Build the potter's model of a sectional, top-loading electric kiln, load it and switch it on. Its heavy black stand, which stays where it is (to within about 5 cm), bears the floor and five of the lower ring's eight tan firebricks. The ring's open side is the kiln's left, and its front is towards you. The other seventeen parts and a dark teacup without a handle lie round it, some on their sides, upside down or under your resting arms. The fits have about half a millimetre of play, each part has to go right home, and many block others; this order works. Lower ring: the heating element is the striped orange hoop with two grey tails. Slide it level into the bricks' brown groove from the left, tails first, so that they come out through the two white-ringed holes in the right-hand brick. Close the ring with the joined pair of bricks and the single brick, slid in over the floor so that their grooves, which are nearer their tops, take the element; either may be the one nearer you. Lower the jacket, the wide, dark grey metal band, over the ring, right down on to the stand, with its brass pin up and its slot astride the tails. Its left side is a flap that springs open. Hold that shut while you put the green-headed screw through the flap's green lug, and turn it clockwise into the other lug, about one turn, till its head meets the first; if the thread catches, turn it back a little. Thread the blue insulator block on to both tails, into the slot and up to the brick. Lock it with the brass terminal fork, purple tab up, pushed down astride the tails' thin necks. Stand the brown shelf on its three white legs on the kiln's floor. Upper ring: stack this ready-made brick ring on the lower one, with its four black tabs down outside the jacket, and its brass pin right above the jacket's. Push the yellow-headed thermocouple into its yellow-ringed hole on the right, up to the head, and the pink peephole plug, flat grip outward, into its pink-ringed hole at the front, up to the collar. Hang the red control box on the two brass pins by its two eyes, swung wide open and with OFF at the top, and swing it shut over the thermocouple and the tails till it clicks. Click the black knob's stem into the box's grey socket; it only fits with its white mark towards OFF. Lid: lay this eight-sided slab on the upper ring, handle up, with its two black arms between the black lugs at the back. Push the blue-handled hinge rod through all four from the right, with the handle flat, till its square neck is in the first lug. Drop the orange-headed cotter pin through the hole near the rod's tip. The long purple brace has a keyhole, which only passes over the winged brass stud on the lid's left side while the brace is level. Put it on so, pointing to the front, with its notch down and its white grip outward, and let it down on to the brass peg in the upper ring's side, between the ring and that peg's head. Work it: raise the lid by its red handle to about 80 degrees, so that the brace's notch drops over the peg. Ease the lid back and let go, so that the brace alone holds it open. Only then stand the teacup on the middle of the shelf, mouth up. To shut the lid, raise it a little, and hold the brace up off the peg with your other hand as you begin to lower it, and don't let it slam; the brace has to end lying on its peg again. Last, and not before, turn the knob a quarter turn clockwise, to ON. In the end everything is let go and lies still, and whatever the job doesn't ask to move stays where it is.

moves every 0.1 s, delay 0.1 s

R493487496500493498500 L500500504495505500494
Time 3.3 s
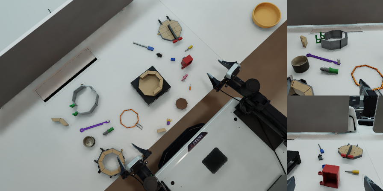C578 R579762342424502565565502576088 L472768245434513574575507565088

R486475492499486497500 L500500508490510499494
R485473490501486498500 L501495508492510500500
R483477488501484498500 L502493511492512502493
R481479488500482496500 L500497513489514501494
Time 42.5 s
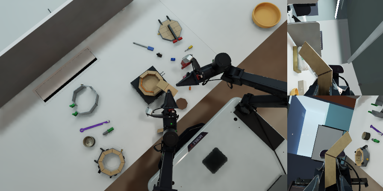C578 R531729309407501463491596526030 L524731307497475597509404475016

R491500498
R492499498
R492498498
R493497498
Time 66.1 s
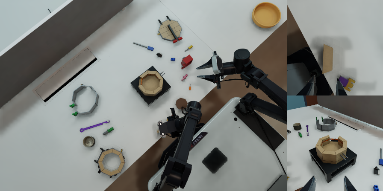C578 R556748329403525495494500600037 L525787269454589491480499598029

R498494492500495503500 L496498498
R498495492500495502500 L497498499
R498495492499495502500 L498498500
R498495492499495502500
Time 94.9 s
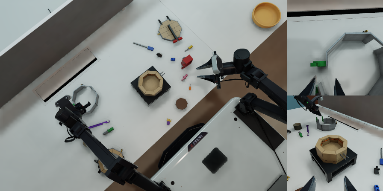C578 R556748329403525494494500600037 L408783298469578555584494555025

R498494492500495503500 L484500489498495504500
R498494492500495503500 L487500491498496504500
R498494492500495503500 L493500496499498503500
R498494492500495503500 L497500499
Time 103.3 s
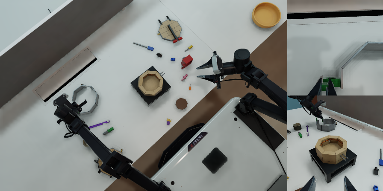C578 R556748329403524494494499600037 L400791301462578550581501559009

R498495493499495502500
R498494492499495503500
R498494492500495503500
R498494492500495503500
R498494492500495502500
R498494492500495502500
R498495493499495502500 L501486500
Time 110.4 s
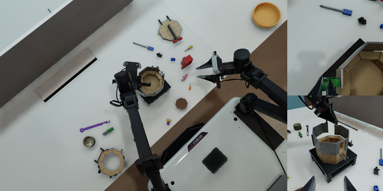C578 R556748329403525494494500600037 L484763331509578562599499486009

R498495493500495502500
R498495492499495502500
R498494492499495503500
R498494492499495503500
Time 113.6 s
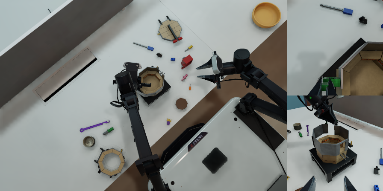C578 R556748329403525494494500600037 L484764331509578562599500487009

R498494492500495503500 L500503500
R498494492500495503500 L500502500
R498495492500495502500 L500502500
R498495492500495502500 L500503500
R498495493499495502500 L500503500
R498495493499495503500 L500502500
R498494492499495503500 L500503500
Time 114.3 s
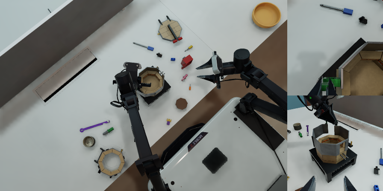C578 R556748329403525494494500600037 L484764331509578562599500487009

R498493492500495503500 L500503500
R498494492500495502500 L500503500
R498495492500495502500 L500502500
R498495492500495502500 L500502500
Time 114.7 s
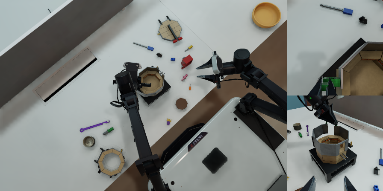C578 R556748329403525494494500600037 L484764331508578562599500487009

R498494492499495503500 L500502500
R498494493499495503500 L500502500
R498494493500495503500 L500505500
R498494492500495503500 L499508500
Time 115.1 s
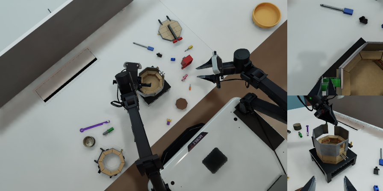C578 R556748329403525494494500600037 L484764331508578562599501487009

R498494491500495503500 L499507500
R498495492500495502500 L500507500
R498495493499495502500 L499508500
R498495493499495502500 L499508500
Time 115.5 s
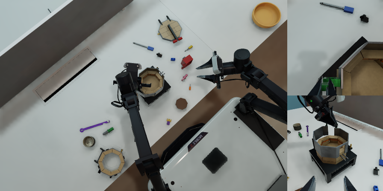C578 R556748329403525495494500600037 L484767331508578562599501487009

R498494492499495502500 L499508500
R498494492500495503500 L499509500
R498494492500495503500 L499508500
R498494492500495503500 L499507500
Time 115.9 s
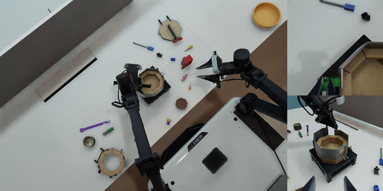C578 R556748329403525494494500600037 L484769331508578562599501487009

R498495492500495502500 L499508500
R498495492500495502500 L499508500
R498495492499495502500 L500508500
R498495493499495502500 L499508500
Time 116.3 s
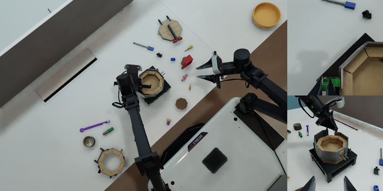C578 R556748329403525494494500600037 L484772331508578562599501487009

R498494493500495503500 L499508500
R498494492500495503500 L499508500
R498494492500495503500 L499509500
R498494492500495503500 L499509500
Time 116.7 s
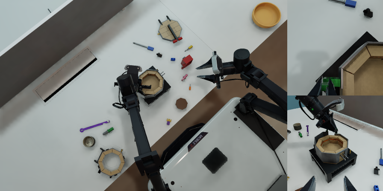C578 R556748329403525494494500600037 L484774331507578562599501487009

R498494492500495502500 L500510499
R498495492500495502500 L500510498498500499492
R498495493499495502500 L500509497
R498494493499495503500 L500510496496500499492
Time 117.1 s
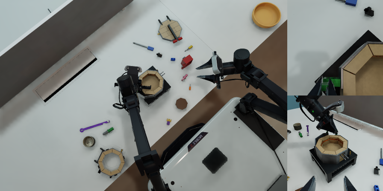C578 R556748329403525494494500600037 L484776331508578562599501487009

R498494492500495503500 L500513495495500499492
R498494492500495503500 L500514494495499499492
R498494492500495503500 L500513494496500499492
R498494492500495503500 L500512495496500499492
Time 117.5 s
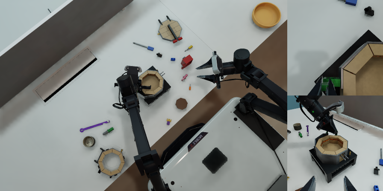C578 R556748329403525494494500600037 L484776331508578562599500487009

R498495492500495502500 L500512495496500499492
R498495492500495502500 L500512495496500500492
R499495493499495502500 L500512495496500500492
R498495493499495502500 L500512495496500500492
R498494492499495503500 L500512495496500500492
R498494492500495503500 L500512495496500500492
R498494492500495503500 L500511495496500500492
R498494492500495503500 L500510495496500500492
R498494492500495503500 L500510495496500500492
R498495492500495502500 L500511495496500500492
R498495492499495502500 L500511495496500500492
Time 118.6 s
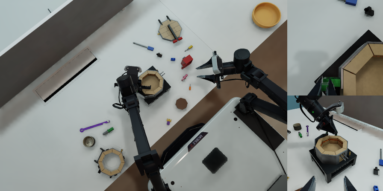C578 R556748329403525494494500600037 L484776331508578562599500487009

R498495492499495502500 L500511495496500500492
R498495493500495502500 L500511495496500500492
R498495493500495502500 L500510495496500500492
R498495492499495503500 L500510495496500500492
R498494492499495503500 L500509495496500500492
R498494492500495503500 L500509495496500500492
R498494492500495502500 L500509495496500500492
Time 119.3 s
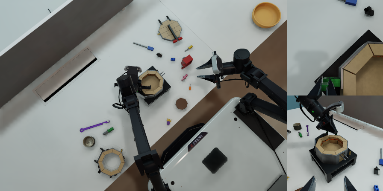C578 R556748329403525494494500600037 L484776331508578562599500487009

R498494492500495502500 L500509495497499500492
R498494493500495502500 L500509495497499500492
R498494493499495503500 L500500500500500500492
R498494493500495503500
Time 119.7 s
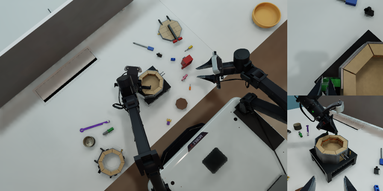C578 R556748329403525494494500600037 L484776331508578562599500487009

R498494492500495503500
R498494492500495503500
R498494492500495503500
R498495492500495502500
R498495492500495502500
R498495492499495502500
R498495493499495502500
R498495493499495503500
R498494492500495503500
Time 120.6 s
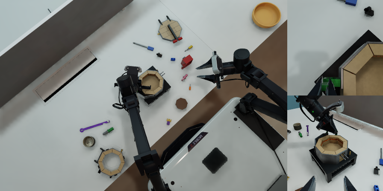C578 R556748329403525494494500600037 L484776331508578562599500487009

R498494492500495503500
R498495492500495502500
R498495492500495502500
R499495492499495502500
R499495492499495503500
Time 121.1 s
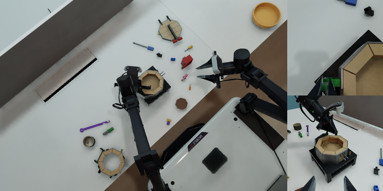C578 R556748329403525494494500600037 L484776331508578562599500487009

R498494492499495503500
R498494492500495503500
R498494492500495502500 L500501500500500500517
R498494492500495502500 L500501499500500500517
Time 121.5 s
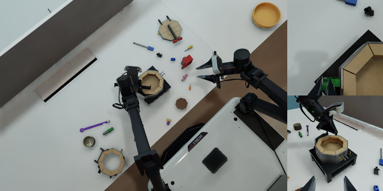C578 R556748329403525494494500600037 L484776331508578562599500487010

R498495493499495502500 L500500500500500500512
R498495493499495503500 L501498501
R498494492500495503500 L501490495501501500507
R498493492500495503500 L500482488501501500507
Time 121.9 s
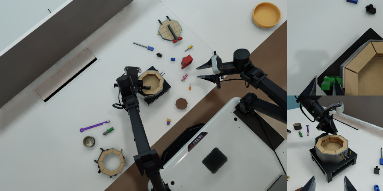C578 R556748329403525494494500600037 L484777330508579561599500487025

R498494492500495503500 L499475482501497500500
R498495492500495503500 L496466484504493500500
R498495492500495502500 L494465485505487500500
R498494492499495502500 L489466489506481501500
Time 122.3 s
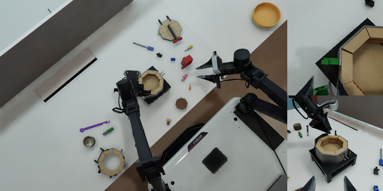C578 R556748329403524494494499600037 L484773322505581558600499492030

R498495493499495502500 L487468491506478502500
R498494493500495503500 L486470491506477502500
R498494492500495503500 L486472490507477502500
R498493492500495503500 L486473489507477502500
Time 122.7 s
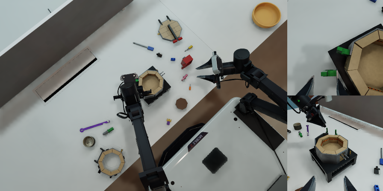C578 R556748329403525494494500600037 L481767316489581557599501517030

R498494492500495503500 L486474489507477502500
R498494493500495502500 L486476489507477502500
R498494493500495502500 L486479488507477502500
R498495492499495502500 L486481488507477502500
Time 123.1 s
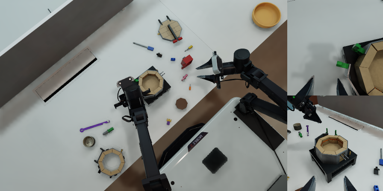C578 R556748329403525494494500600037 L478763310472581552591503542030

R498495492499495503500 L486482488507477502500
R498494492500495503500 L486484488507476502500
R498494492500495503500 L486486487506476502500
R498495492500495503500 L486488487506476503500
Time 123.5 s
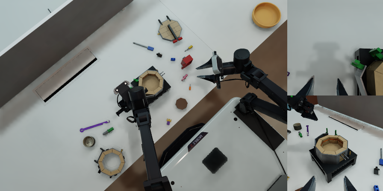C578 R556748329403525494494500600037 L474762304458580543576505565030

R498495493500495502500 L486490487507476503500
R498494493500495502500 L486492488507477503500
R498494492499495502500 L486496487507477503500
R498494492499495503500 L486498487506476503500
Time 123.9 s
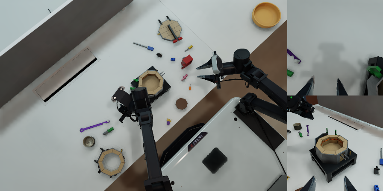C578 R556748329403525494494500600037 L471763298446579530555506583030

R498494492500495503500 L487500487506476503500
R498494492500495503500 L487502486506476503500
R498495492500495503500 L487503486507476504500
R498495493500495502500 L486505487506476504500
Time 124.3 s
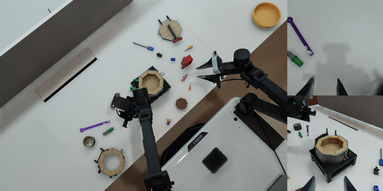C578 R556748329403525494494500600037 L468768291438578514531507595030

R498494493500495502500 L486507487506476504500
R498495492499495502500 L486509486506476504500
R498494492499495503500 L486511486506476505500
R498494493500495503500 L486513486506477505500
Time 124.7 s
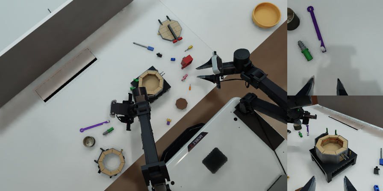C578 R556748329403525494494500600037 L466775285435576496503508600030

R498494492500495503500 L486515486506477505500
R498494492500495503500 L486516486506477505500
R498494492500495503500 L487517488505478505500
R498495492500495502500 L488515490505481505500
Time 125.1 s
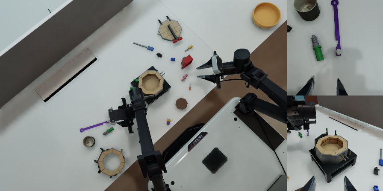C578 R556748329403524494494499600037 L463784279437575479476507597030

R498495492499495502500 L489511492505484505500
R498495493499495502500 L490507495505487504500
R498495493499495502500 L492505498505490504500
R498494492500495503500 L493503499505492504500
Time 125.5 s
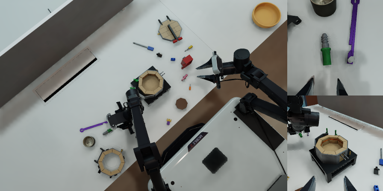C578 R556748329403525494494500600037 L461791275440574468459506591030

R498494492500495503500 L494502500504494503500
R498494492500495503500 L494502500504494503500
R498495492500495502500 L494502500504494502500
R498495492500495502500 L494502500504495502500
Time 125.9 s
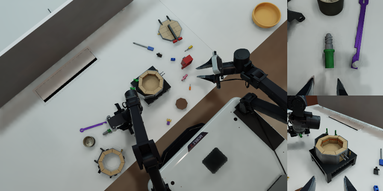C578 R556748329403525494494500600037 L460794273441573465453505588030

R498495493499495502500 L494502501504495502500
R498494493499495503500 L495499502504496502500
R498494492499495503500 L496497503504498502500
R498494492500495503500 L496495504504499502500
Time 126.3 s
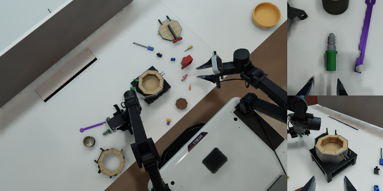C578 R556748329403525494494500600037 L460796272443573462449505586030

R498494492500495503500 L496495504504499502500
R498494492500495503500 L496495504504499502500
R498494492500495502500 L496495504504499502500
R499495492499495502500 L496495504504499502500
R499495492499495502500 L496495504504499502500
R498494492500495503500 L496495503503499502500
R498494492500495503500 L497496503502499502500
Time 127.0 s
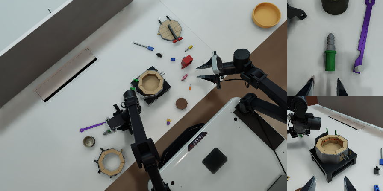C578 R556748329403525494494500600037 L459795273443573463448503586030

R498494492500495503500 L498497502
R498495492500495502500 L499498501
R498495493500495502500 L499498500
R498495493499495502500 L499498500
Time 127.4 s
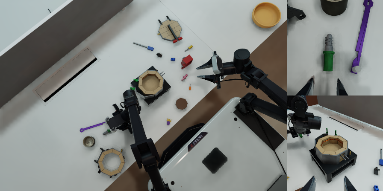C578 R556748329403525494494500600037 L459795273443573464448501585030

R498495493499495503500
R498494492500495503500 L499498500
R498494492500495503500 L499498500
R498494492500495503500 L499498500
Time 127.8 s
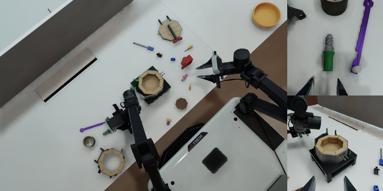C578 R556748329403525494494500600037 L459795273443573463448501585030

R498495492500495502500
R498494492500495502500
R498495492499495502500
R498494493499495503500
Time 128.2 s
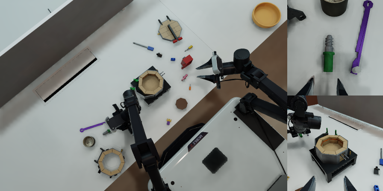C578 R556748329403525494494500600037 L459795273442573463448501585030

R498494493500495503500
R498494492500495503500
R498494492500495503500
R498494492500495503500
R498495492500495502500
R498495492499495502500
R498495493499495502500
R498495493499495502500
R498494492500495503500
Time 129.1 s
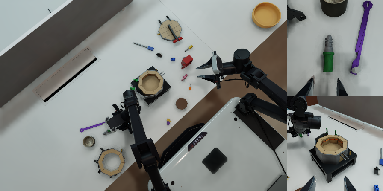C578 R556748329403525494494500600037 L459794273442573463448501585030

R498494492500495503500
R498494492500495503500
R498494492500495502500
R498494492500495502500
R499495493499495502500 L494507497
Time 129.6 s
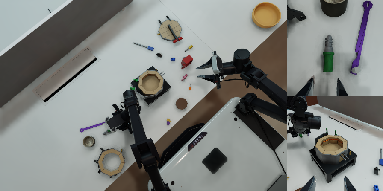C578 R556748329403525494494500600037 L459794273442573463448501585030

R498494493499495503500 L490513495
R498494492500495503500 L488515494
R498493492500495503500 L490512496
R498494492500495503500 L493511497
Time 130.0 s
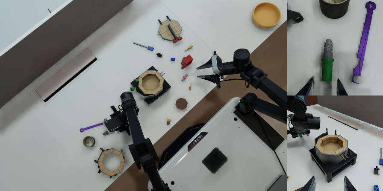C578 R556748329403525494494500600037 L456798271442573463447501585030

R498495492500495503500 L494510498
R498494492500495503500 L494509497
R498494492500495502500 L494508497
R498495492499495502500 L495509497
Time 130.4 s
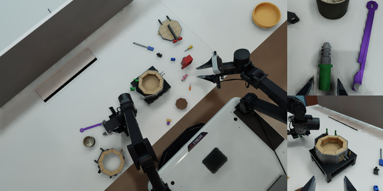C578 R556748329403525494494499600037 L453800270442573464447500585030

R498495493499495502500 L495509497
R498494493500495503500 L496508497
R498494492500495503500 L497506498
R498493492500495503500 L499505499
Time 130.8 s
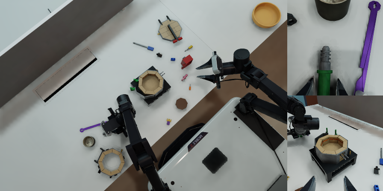C578 R556748329403525494494500600037 L452802269442573464447500585030

R498494492500495503500 L500504499
R498494492500495502500 L500504499
R498494492500495502500 L500504499
R498495493499495502500 L500504499
R498494493499495503500 L500504499
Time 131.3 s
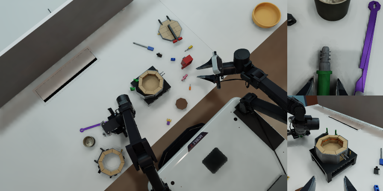C578 R556748329403525494494500600037 L452802269442573464447500585030

R498494492500495503500 L500503500
R498493492500495503500 L500502500
R498494492500495503500
R498495492500495503500
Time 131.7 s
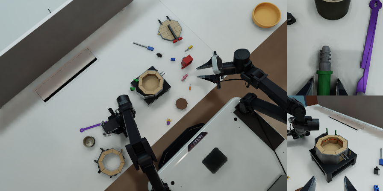C578 R556748329403525494494500600037 L452803269442573464448501585030

R498494492500495503500
R498494493500495502500
R498495493499495502500
R498495492499495502500
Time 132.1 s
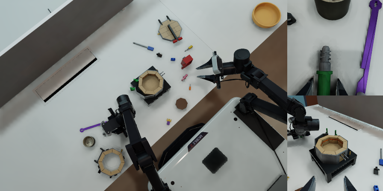C578 R556748329403525494494500600037 L452803269442573464448501585030

R498494492499495503500
R498494492500495503500
R498494492500495503500
R498494492500495502500
R498495492500495502500
R498495493499495502500
R498494493499495503500
R498494492500495503500
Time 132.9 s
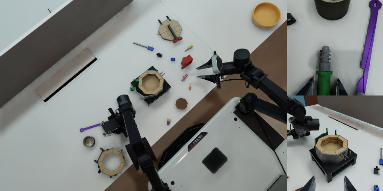C578 R556748329403525494494500600037 L452803269442573464448501585030

R498494492500495503500
R498494492500495503500
R498495492500495502500
R498495492500495502500
R498495493499495502500 L500501500501500500476
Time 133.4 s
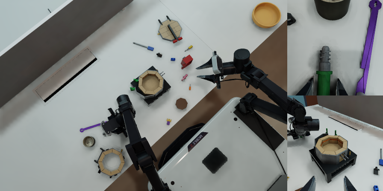C578 R556748329403525494494500600037 L452803269442573464448501585030

R498495493499495502500 L500501500501500500476
R498494492499495503500 L500501500501500500488
R498494492500495503500 L501501500501500500493
R498493492500495503500 L501501499500500500493
